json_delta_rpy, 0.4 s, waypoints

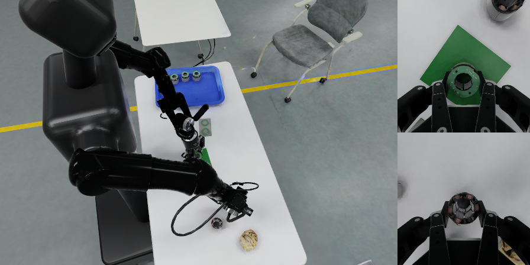R 410 -252 71, 26 24 -94, 67 -74 0, 47. L 307 14 30, 15 -20 -97, -80 -60 0, 46. Camera 169 -536 1146, 14 52 -84, 97 -25 0

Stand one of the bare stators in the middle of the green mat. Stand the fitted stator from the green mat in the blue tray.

{"right": {"position": {"x": -1.0, "y": 2.4, "z": 8.2}, "grip": 0.42}, "left": {"position": {"x": -0.8, "y": 7.0, "z": 11.9}, "grip": 0.41}}
